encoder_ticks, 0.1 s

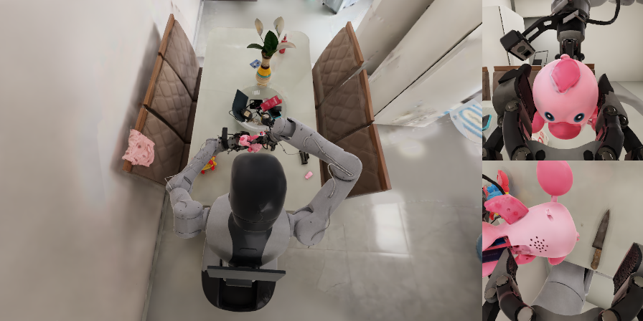R joints 39 -60 -35 -91 69 36 48, 442 -67 227, 3 38 -93, 0 -93 -38, 119. L joints 45 -64 -41 -68 66 -57 50, 445 14 274, 4 -89 46, -100 -5 -2, 69. Camera -35 37 1272, 34 1 -94, 6 -100 2
2493,1371,1654,1008,2829,2459,2591,119,2561,1320,1577,1272,2801,1400,2622,69

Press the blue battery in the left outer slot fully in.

2505,1376,1653,1005,2826,2460,2602,121,2561,1320,1577,1272,2801,1400,2622,28
